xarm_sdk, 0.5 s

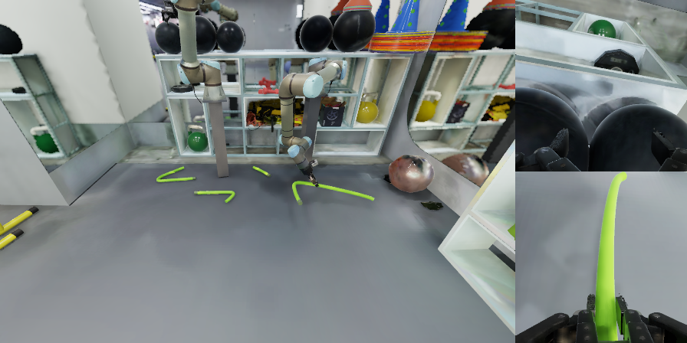R -457 -265 116, -23 -54 -81, -96 25 11, 24. L 373 590 1046, 49 0 -87, 1 100 1, 88. Camera -1538 341 971, 83 -15 -54, -18 -98 -1
right.set_servo_cartesian([-457.1, -265.5, 116.1, 172.5, -35.2, -100.0])
right.set_gripper_position(234)
left.set_servo_cartesian([372.9, 590.1, 1045.9, 179.3, 29.5, 179.2])
left.set_gripper_position(850)

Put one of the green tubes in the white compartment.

right.set_servo_cartesian([-443.4, -318.8, 114.4, 173.1, -35.3, -90.9])
right.set_gripper_position(0)
